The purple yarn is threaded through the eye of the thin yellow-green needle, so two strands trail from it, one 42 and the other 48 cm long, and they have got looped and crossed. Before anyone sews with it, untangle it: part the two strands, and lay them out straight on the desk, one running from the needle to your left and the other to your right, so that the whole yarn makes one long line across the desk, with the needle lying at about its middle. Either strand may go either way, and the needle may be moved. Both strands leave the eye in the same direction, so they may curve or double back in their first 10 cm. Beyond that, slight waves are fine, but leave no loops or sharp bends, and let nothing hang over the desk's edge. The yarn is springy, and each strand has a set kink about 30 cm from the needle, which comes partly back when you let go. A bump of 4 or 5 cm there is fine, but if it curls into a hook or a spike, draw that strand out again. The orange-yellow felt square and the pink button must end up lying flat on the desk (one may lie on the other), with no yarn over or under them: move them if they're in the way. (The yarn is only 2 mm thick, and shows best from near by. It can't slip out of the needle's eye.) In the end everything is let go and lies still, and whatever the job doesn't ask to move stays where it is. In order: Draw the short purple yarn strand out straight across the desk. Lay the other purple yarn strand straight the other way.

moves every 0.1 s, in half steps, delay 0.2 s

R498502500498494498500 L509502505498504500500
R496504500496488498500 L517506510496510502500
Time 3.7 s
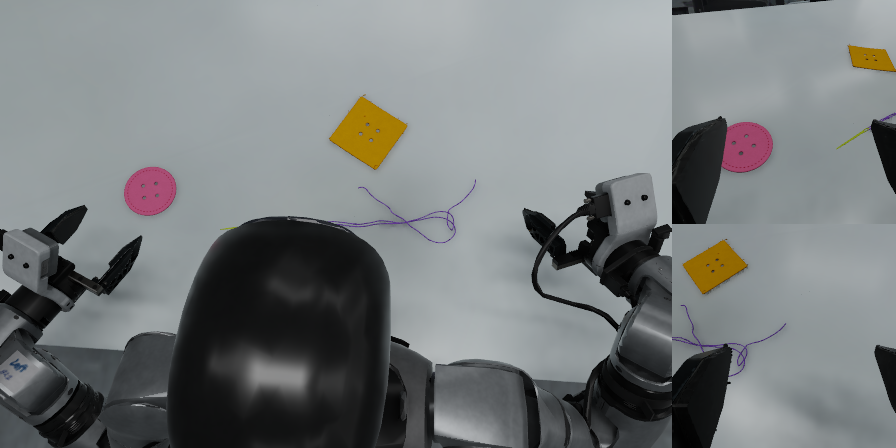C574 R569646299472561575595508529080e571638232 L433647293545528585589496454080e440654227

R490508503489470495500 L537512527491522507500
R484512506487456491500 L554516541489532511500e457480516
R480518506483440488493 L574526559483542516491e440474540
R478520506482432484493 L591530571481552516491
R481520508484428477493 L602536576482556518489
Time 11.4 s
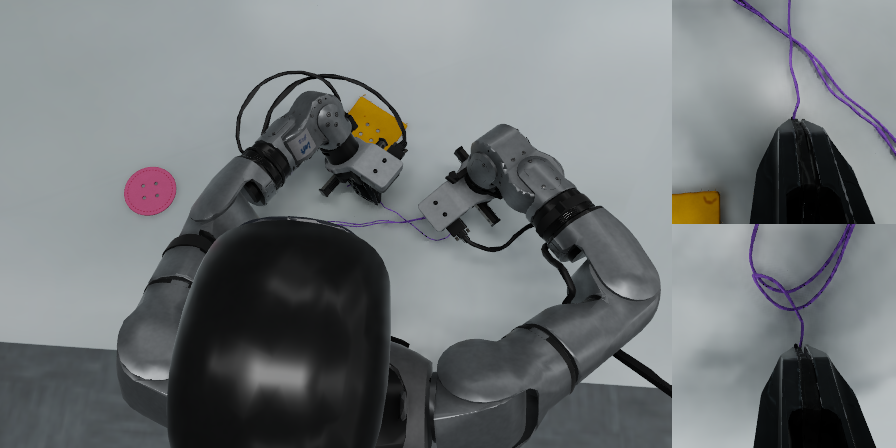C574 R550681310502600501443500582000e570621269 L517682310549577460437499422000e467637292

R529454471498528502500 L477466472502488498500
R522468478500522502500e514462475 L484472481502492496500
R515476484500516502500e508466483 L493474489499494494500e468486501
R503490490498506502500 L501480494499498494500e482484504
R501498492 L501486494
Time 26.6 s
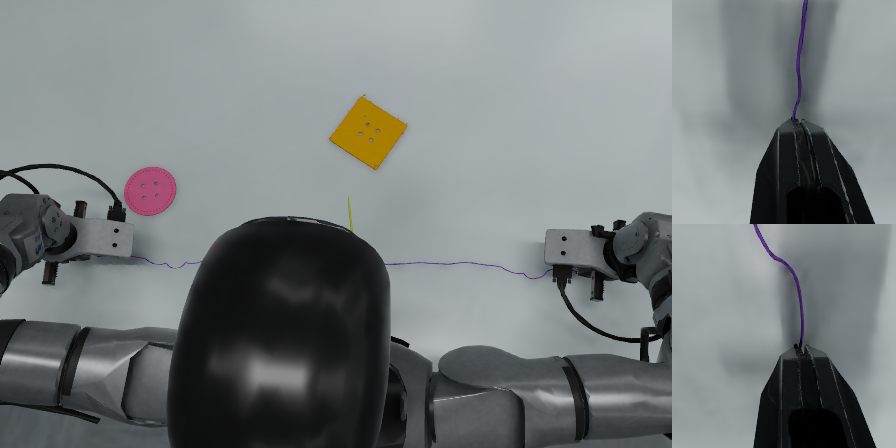C574 R592683284501600500519500598000e578609249 L409682289490599500501500400000e418603257

R504498498 L506502501
R504498498
R504498498
hold
hold
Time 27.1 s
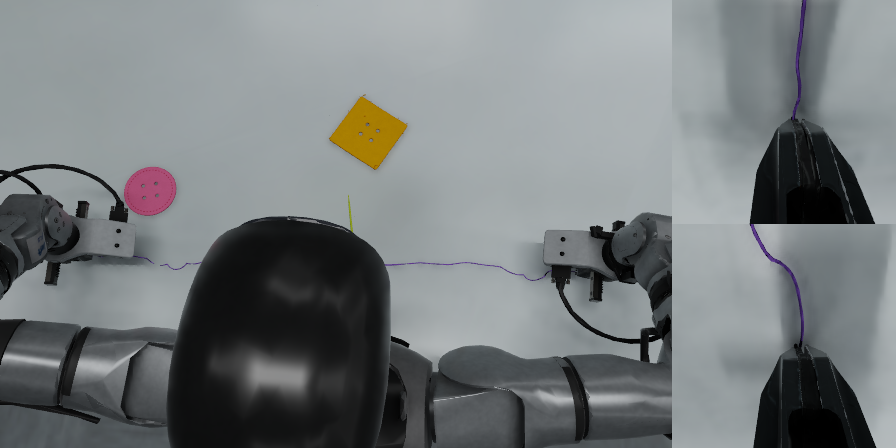C574 R592683284501600499519500598000e578609249 L409682289490599500501500400000e418603257

hold
hold
hold
hold
hold
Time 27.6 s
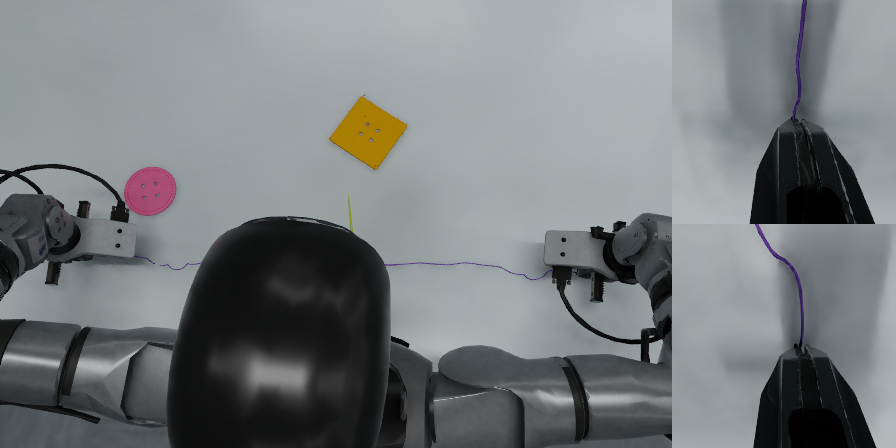C574 R592683284502600499519500598000e578608249 L409682289490599500501500400000e418603257

hold
hold
hold
hold
hold
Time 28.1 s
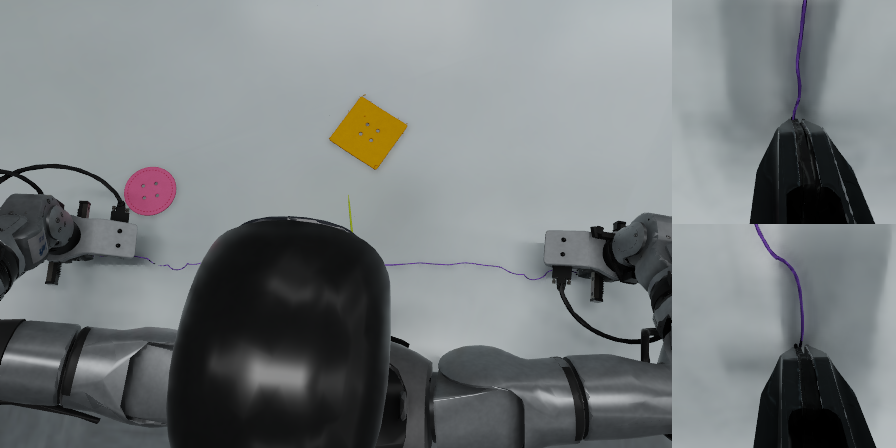C574 R592683284502600499519500598000e578608249 L409682289490599500501500400000e418603257

hold
hold
hold
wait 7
R500500500500500500514 L500500500498500500514
R498500500500500500506 L500500500498500500506
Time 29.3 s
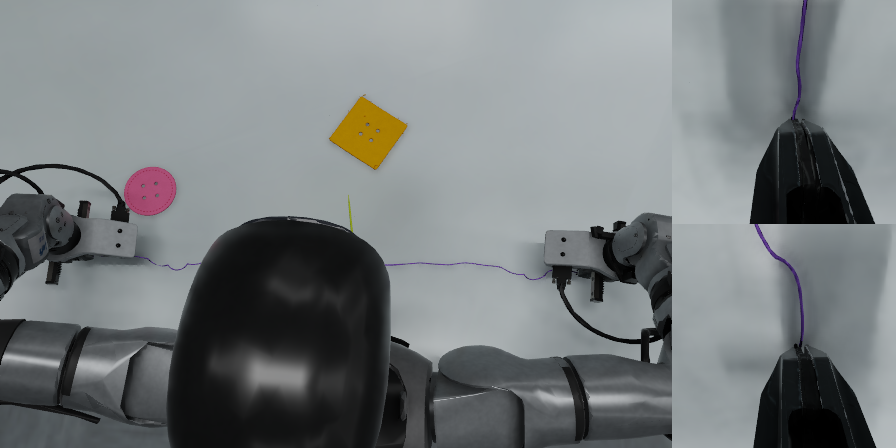C574 R592683284502600499519500598000e578608249 L410682289490599500500500400000e418603257

hold
L496498500
R500500500500502500505 L496498500500500502505
R500500500500502500506 L498498500500500502506
R498500500500500500506 L500498500500500502506
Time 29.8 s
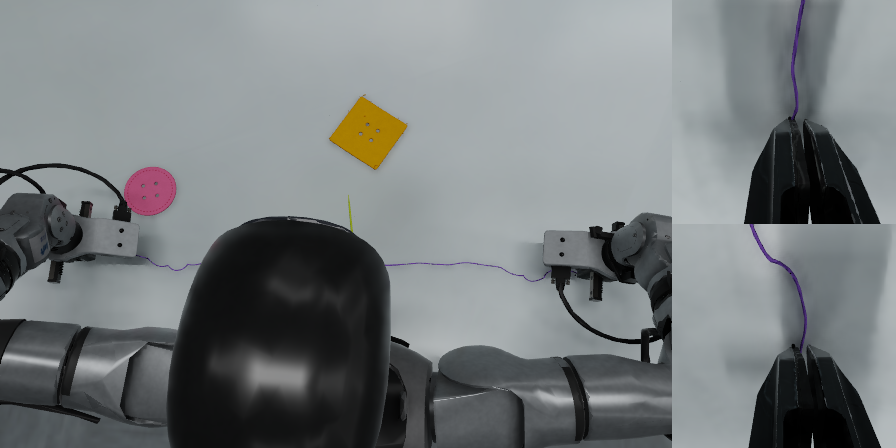C574 R592683284501600499518500598003e578608249 L410683289491600500500500400003e418603257

hold
R498500500500500500509 L502500500500500500508
R500500502500502500507 L500500500500500500507
R498500500500500500512 L500498500500500500512
R498500500500500500509 L502500500500500500509
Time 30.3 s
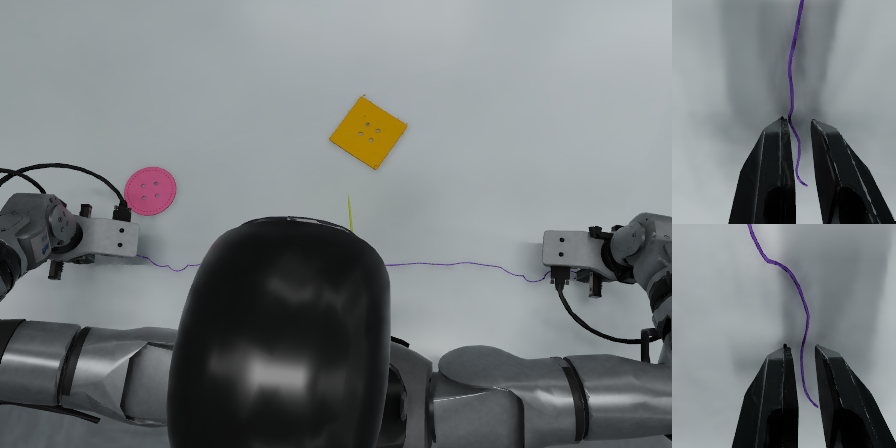C574 R592683284501600499519501598014e578608249 L410683289490599500500500400013e418603257

R498486500500500500512 L502490500500500500511
R500472500500500500508 L502480500500500500506
R505442491502500502517 L498456498500500500516
R506424481502500504514 L500440498500498496513
R518418454500500504516 L482432500500498496518
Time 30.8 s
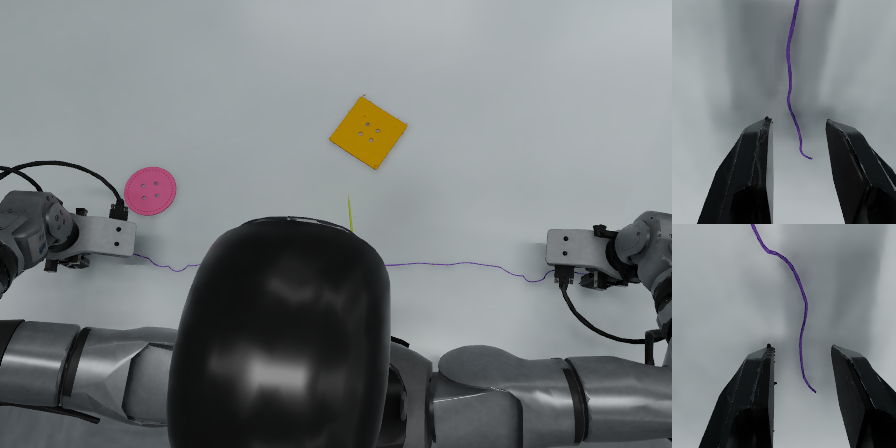C574 R592681284503600499519500598031e578607248 L409681290488599501500501400028e418602257

R522430434500498504510 L468436497499498494512
R518450438500498504508 L464452498500498496510
R512468457 L472466497500496496505
R504488481 L488486497
R503496490 L492494499
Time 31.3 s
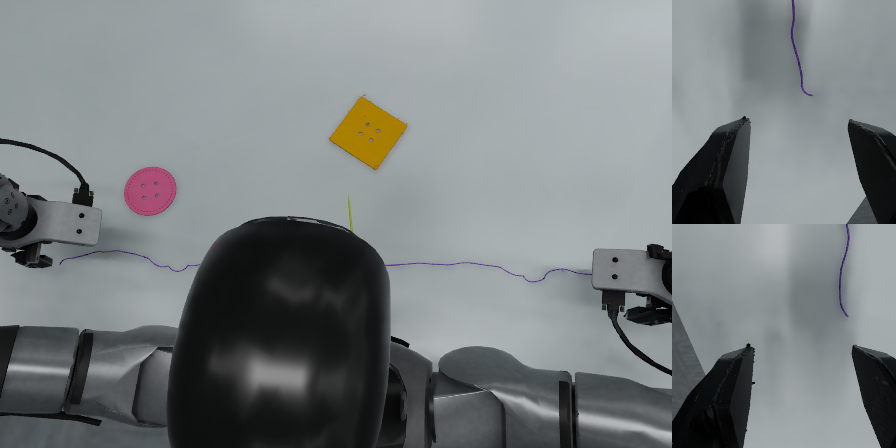C574 R598664273503600500519500598055e575594241 L403666290488599501499501400054e422594255

R501500494
R502500496
R502500496
R502502496
R502502496
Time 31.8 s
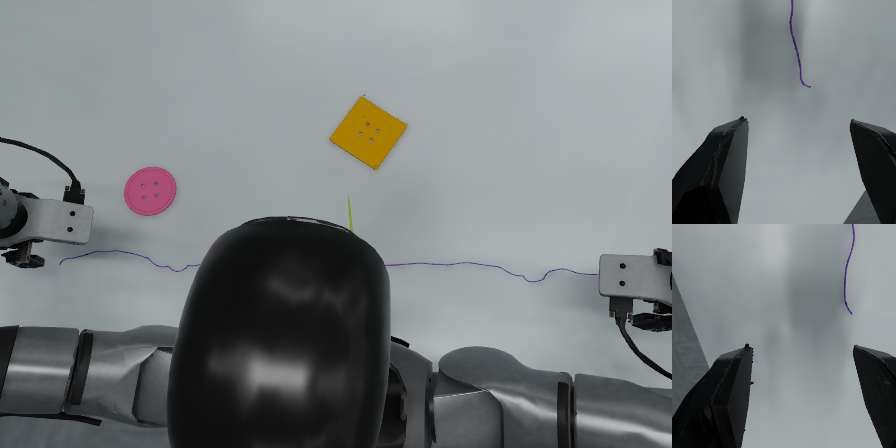C574 R598663271502600500518499598055e574592240 L402665290489599501500501400056e422593254

hold
hold
hold
hold
hold
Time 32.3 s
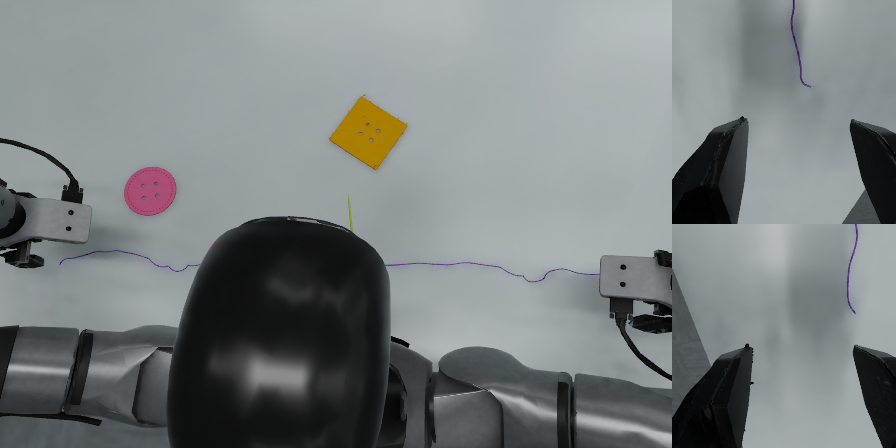C574 R598663271502600500519500598055e574593240 L402665290489599501501501400056e422593254

hold
hold
hold
hold
hold
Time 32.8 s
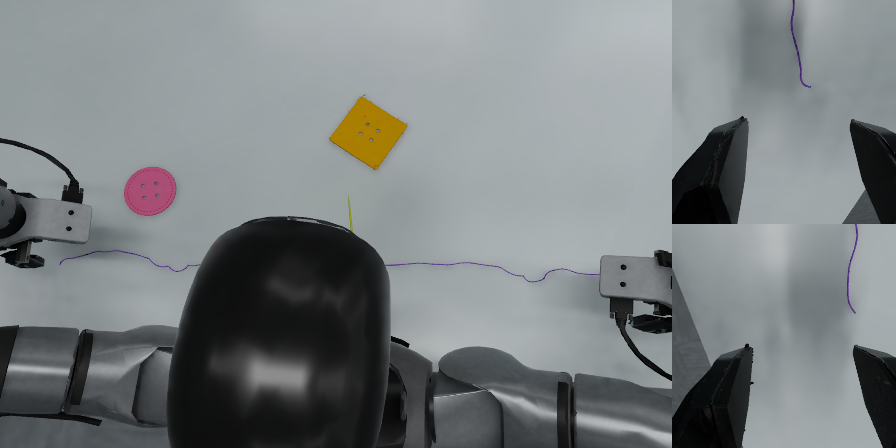C574 R598663271502600500519500598055e574593240 L402665290489599501501501400056e422594254

hold
hold
hold
hold
hold
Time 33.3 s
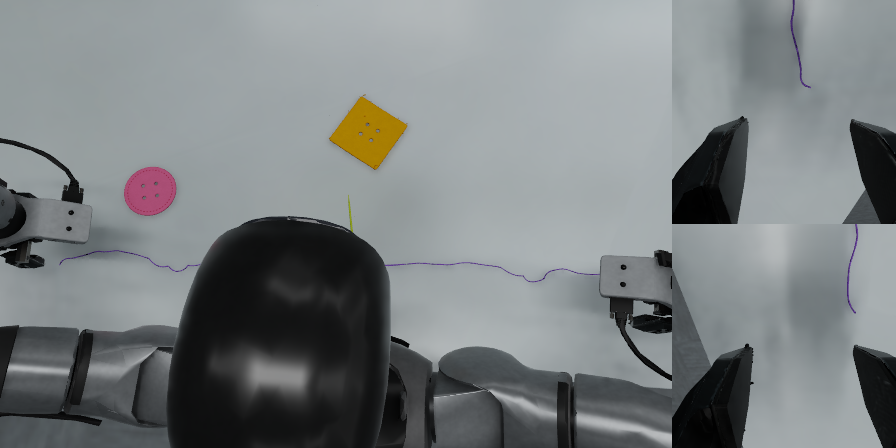C574 R598663271502600500519500598055e574593240 L402665290489599501501501400056e422594254

done
